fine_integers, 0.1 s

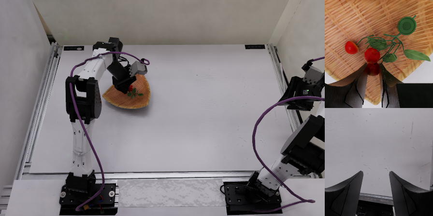R 297 -436 181, 49 24 -84, -15 -93 -35, 45. L 451 194 58, -2 -42 -91, -97 -20 11, 20. Camera -183 24 963, 51 0 -86, 0 -100 -1
29705,-43584,18079,-27269,3323,-6894,4519,45123,19417,5784,21636,-17308,3544,2031

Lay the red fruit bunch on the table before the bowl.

29712,-43605,18083,-27271,3319,-6908,4598,44850,19604,7030,21685,-17261,3390,846
